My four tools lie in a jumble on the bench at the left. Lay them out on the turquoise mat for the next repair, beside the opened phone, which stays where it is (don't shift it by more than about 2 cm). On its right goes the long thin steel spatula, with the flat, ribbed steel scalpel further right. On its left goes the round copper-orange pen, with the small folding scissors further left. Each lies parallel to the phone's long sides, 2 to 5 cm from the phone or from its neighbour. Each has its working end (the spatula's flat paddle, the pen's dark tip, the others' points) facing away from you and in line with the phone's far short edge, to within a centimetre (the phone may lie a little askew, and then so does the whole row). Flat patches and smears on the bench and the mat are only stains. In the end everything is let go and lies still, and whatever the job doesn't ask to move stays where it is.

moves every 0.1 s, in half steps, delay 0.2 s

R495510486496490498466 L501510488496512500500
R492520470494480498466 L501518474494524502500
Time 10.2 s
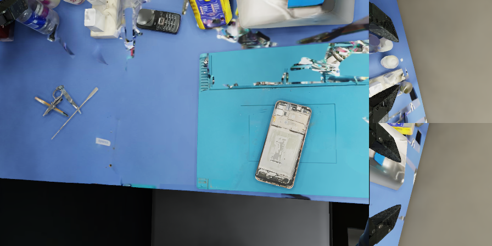C573 R531652339476554580596502527095e521616208 L370652344525555580595502469095e377617213

R493532454483450491470e618464493 L494530462486550509500e384464502
R493540444475424485484e659442521 L496536456481576513500e350442532
R509542441476414473500 L483538455481586523500
R503540444478412471500 L492536456483590523500
R503540444482410469500 L492536458487592525500
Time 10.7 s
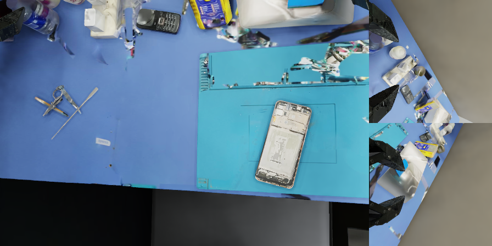C573 R526658329449565556576503565061e540609210 L372657336553564556571502430095e357610217

R505538448488410467500 L488534463491590527500
R503538448494412464500 L490532462495590526500
R499534450498410466500 L492528466499590526500
R495534452504410468500 L492526468505588526500
R495534454510412467500 L496524470509590524500
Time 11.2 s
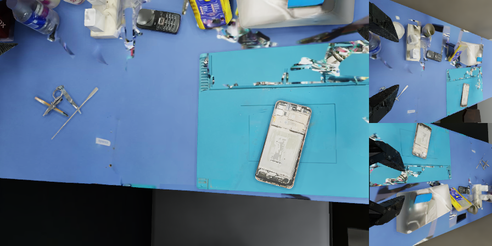C573 R524670312448585500501501600061e557595228 L371667322559581497491502400095e345595242

R493534450514410471500 L498526466511592523500
R491534448517410475500 L498524468515590521500e525468561
R491536448523410477500 L498526466519590515500e510474536
R489536447525410481500 L490530461521592515500
R489534445525412487500 L492528460523592511500
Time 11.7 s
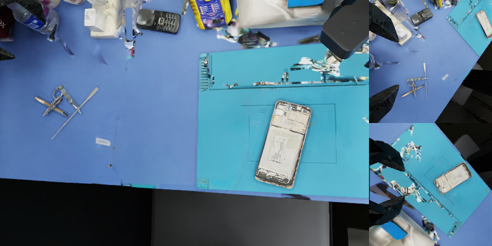C573 R523679299484597482426500567061e558592236 L370675312524592471419503442095e352589261

R489536443526414493500 L500526462524592505500
R493530448518444497500 L502528458524592501500
R493524450508470498500 L504528458526592495500e437484443
R498514470502486498500 L500528456524594493500e417454443
R497506484 L501530448524602491500e409430441
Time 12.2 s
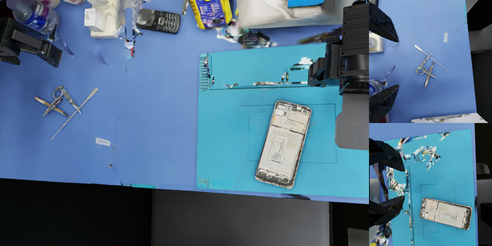C573 R520688287500600500400500507061e562590231 L369682303498599484402501520095e347588258

L505530442517588489500e423434448
L512528433509570489500e441446455
L509516445500536496500
L503504480498508498500
L498498504
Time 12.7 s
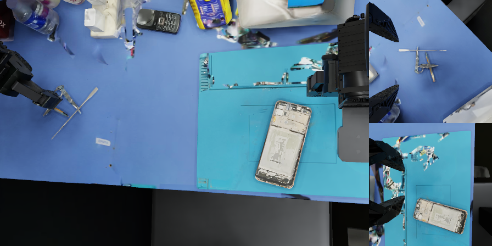C573 R520689285500600500400500503061e563590229 L369689294500600500429500571095e333578247

hold
hold
hold
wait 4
L510514493500500500460
L519530489500500502460
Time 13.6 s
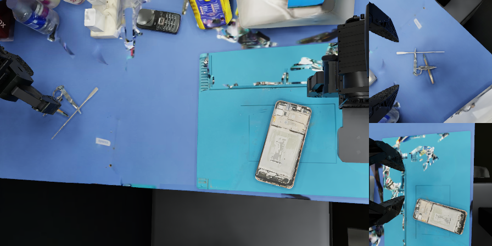C573 R520689284500600500400500503061e563590229 L369689293500600500430501572095e332577247

L533544478500500500460
L537550476498500498460
L531548474498500500460
L527542480500500500467
L517542483498500500480
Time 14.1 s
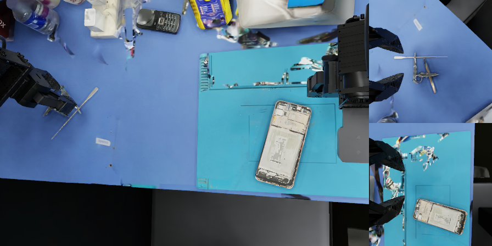C573 R520689284500600500400500503061e563590229 L373697291500600501430500572050e335582247

L506542492498500500491
L502530494
L502518492
L504512494
L504508496
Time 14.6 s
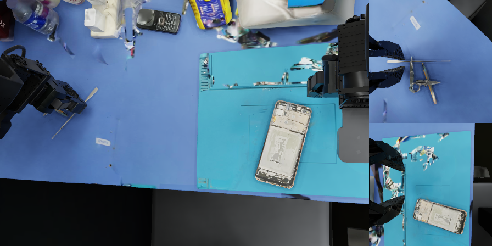C573 R520689284500600500400500503061e563590229 L376706289500600501430499571017e339587248

L502506496
L504504496
L504502496500500500484
L504502496500500500484
L504502496498500500490
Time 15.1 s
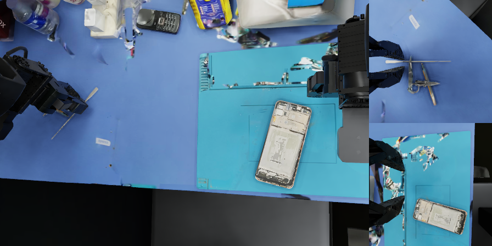C573 R520689284500600500400500503061e563590229 L376708289500600501430499571013e340588248

L502502498500500500495
L502502500500500500495
L502502498500500500495
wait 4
L515500483
L528498468
L553466453498498498495
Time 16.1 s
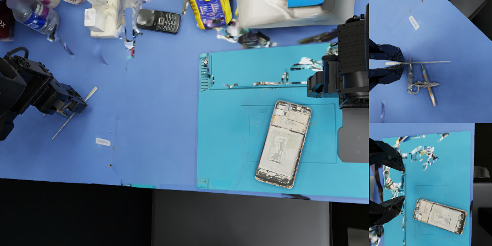C573 R520689284500600500400500503061e563590229 L377708289499600501430499571006e340588247

L569434450500496498495
L601446472502480498495
L623472485500464498495
L644492492498458494495e574566500
L636502495498458496495e576558502
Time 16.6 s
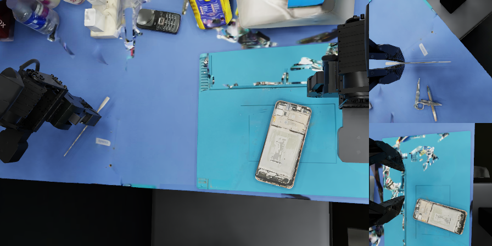C573 R520689284500600500400500503061e563590229 L394698280498600501422498563006e343594243

L632504495500460500495
L640502490498460498495
L640502488498460496495
L640502492498458496495
L626514491498466498495
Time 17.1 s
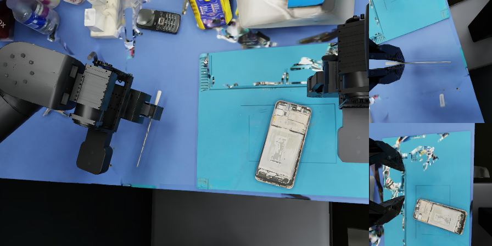C573 R520689284500600500400500503061e563590229 L429697280499600501404498529006e365609242

L612526492498474498495
L566536490498486498495
L530540490
L502532496e503494520
L504520500e497492522
